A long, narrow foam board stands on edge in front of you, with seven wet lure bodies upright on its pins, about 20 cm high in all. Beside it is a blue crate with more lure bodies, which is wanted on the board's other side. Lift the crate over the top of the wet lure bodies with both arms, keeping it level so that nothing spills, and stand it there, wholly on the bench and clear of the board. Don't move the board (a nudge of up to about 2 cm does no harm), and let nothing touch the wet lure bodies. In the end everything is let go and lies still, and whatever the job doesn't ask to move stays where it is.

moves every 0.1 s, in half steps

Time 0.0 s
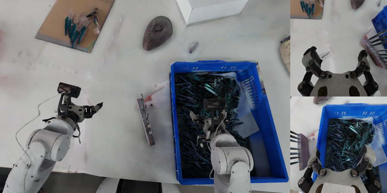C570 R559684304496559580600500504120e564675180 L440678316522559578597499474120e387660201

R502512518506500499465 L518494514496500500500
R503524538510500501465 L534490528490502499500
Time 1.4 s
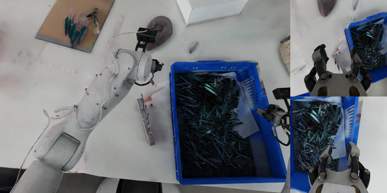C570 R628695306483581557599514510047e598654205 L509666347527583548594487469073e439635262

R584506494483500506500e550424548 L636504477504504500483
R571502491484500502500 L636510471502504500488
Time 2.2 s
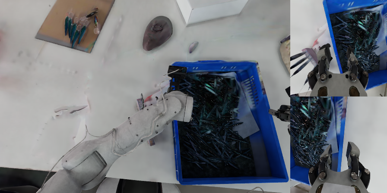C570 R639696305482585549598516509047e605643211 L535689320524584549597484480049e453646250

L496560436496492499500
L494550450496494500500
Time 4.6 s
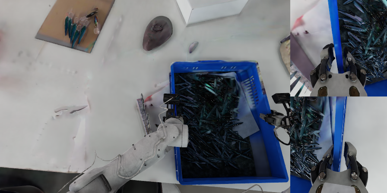C570 R638716305481585549598517510025e602644215 L535715306521585549598482490026e456659231

R499498504500500500487 L498508496498500502486
R502498502 L496508499498500502494
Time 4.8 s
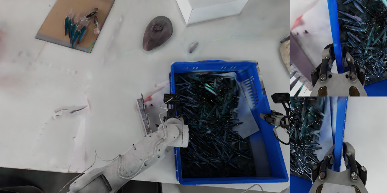C570 R638716305480585549598517510021e602644215 L535715305521585549598482490022e456659231

R502498502 L494508499498500502494
R502498502 L494508499500500502494
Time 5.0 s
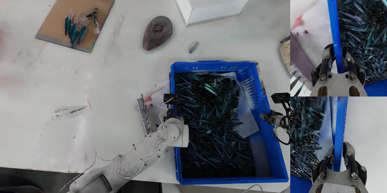C570 R638716305481585549598516510020e602644215 L535715305521585549598482490022e456659231

R502492502500500500480 L494502499500500502478
R502486502 L494496499
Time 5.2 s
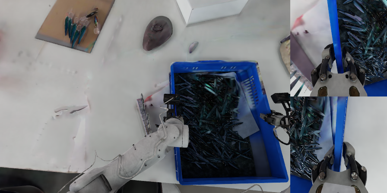C570 R637716305480585548598517511021e602644215 L534715305520585549598483490022e456659232

R504466503502504500490 L498478514500504500490
R511448507502508500490 L504460530500506500490
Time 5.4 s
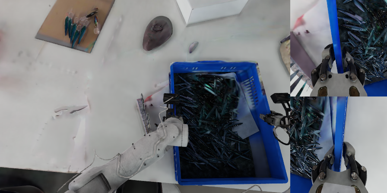C570 R637715304481586547598517509021e603645214 L534714305520586547598483488021e455658233

R515432510506508499490 L509442539502508498490e507480527
R516422516508508499490e521484475 L510430545506508497490e509478527
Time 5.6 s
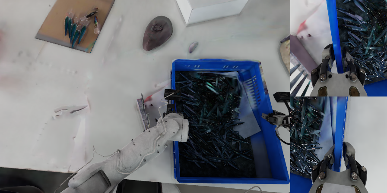C570 R637710304482587547598517506021e604644212 L534710309521586546598484485021e455657236

R516424516508508499490e520482479 L511434541506506497490
R518434512508508497490 L510440535504504498490
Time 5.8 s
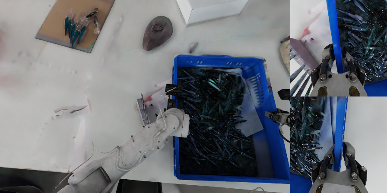C570 R638705304483586548598517504021e605643210 L535705311522586546597484483021e456655238

R515446510506506497490 L509452527
R515452510506504499490 L509458523504502498490
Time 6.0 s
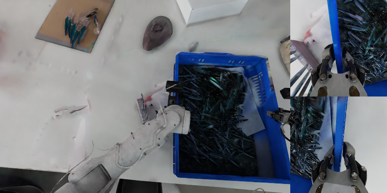C570 R638703304484587548599517502021e606643209 L535703313523586545597484483021e456653240

R513462510506504499490 L508470517
R514468512508502499490 L506476515506502497490
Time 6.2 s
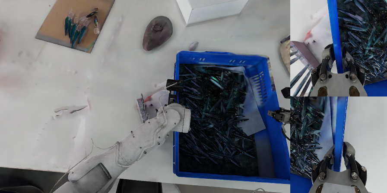C570 R638701304484587548599517502021e606642209 L535701314523586545597484482021e456653241

R513474510508502499490 L505482509
R513476510506502499490 L505482509
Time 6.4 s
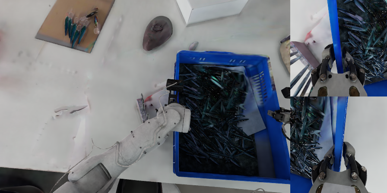C570 R638701304484586548599517502021e606642209 L535701314523586545597483482021e456653241

R513474510506502499490 L505482509
R513474510506502499490 L505482509
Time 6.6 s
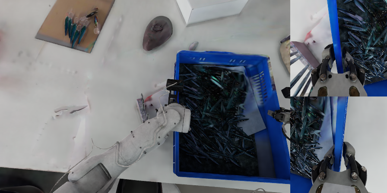C570 R638701304484586548599517502021e606642209 L535701314523586545597483482021e456653240

R511476511506502499490 L505484509
R511476511506502499490 L505484509
R511476511506502499490 L505484509
R511476511506502499490 L505484509
R511476511506502499490 L505484509
R511476511506502499490 L505484509
R511476511506502499490 L505484509
R513462510506504499490 L508470515
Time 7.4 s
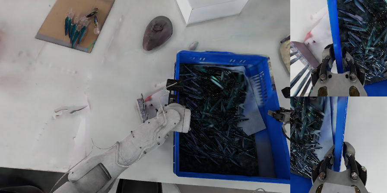C570 R638701304484587548598517502021e606642209 L535701314523586545597483482021e456653241

R513450510506506499490 L509456523504504498490
R516422514508510499490 L513428539506508497490
